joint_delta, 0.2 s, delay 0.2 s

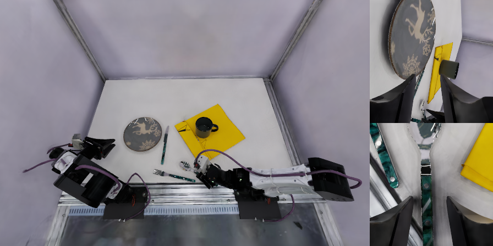R joints 79 63 17 -1 16 16, 84 -62 19, 40 60 -69, 84 -55 0, 44. L joints 61 74 36 -40 66 -5, 221 380 117, 84 -37 -40, 31 -27 91, 33. Camera -110 14 855, 51 1 -86, -1 -100 -2

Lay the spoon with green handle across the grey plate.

R503503496499492496456 L500500500500500500499
